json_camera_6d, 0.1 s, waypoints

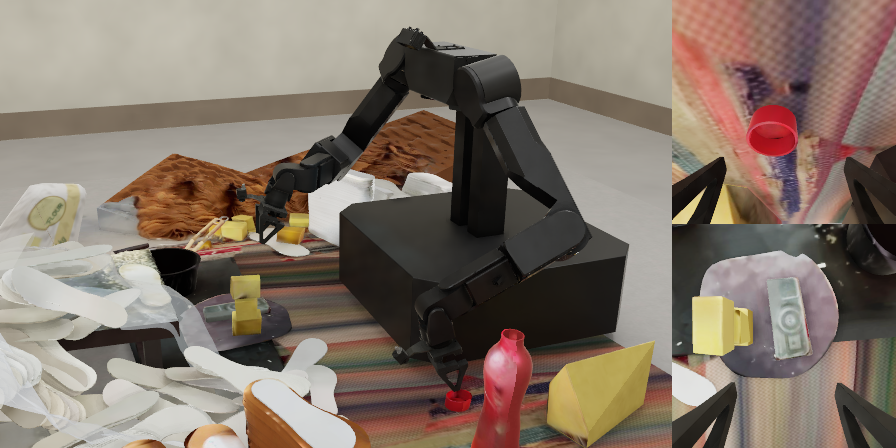R -197 28 2038, -38 90 23, -20 -33 92, 76. L 246 331 1685, 26 88 39, -20 -34 92, 91. Camera 962, 0 -94 -34
{"right": {"position": [-0.197, 0.028, 2.038], "rotation": [-0.902, -0.305, -0.304, -0.202, -0.325, 0.924], "gripper": 0.076}, "left": {"position": [0.246, 0.331, 1.685], "rotation": [-0.944, 0.317, -0.092, -0.205, -0.343, 0.917], "gripper": 0.091}}

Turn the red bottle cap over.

{"right": {"position": [-0.197, 0.028, 2.038], "rotation": [-0.900, -0.313, -0.303, -0.197, -0.328, 0.924], "gripper": 0.077}, "left": {"position": [0.257, 0.351, 1.683], "rotation": [-0.936, 0.340, -0.094, -0.215, -0.339, 0.916], "gripper": 0.091}}
